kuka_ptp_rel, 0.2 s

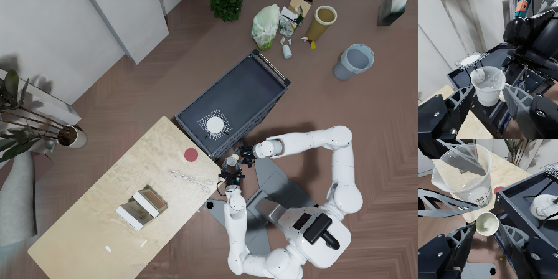R joints -8 -38 -7 -106 81 39 1, 471 -32 176, 36 54 -76, 83 -56 -1, 40. L joints 75 -58 -63 -118 -15 43 -18, 479 10 230, 68 -62 -40, -73 -65 -23, 46. Camera 493 166 1544, 12 -12 -99, -71 -71 0

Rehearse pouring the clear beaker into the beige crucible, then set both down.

R: PTP_REL {A1 0.52, A2 -0.09, A3 -0.47, A4 0.09, A5 0.20, A6 -0.11, A7 0.10}
R: GRIP(0.0)
L: PTP_REL {A1 0.25, A2 -2.54, A3 -3.48, A4 -0.03, A5 -4.39, A6 7.01, A7 0.10}
L: GRIP(0.0)
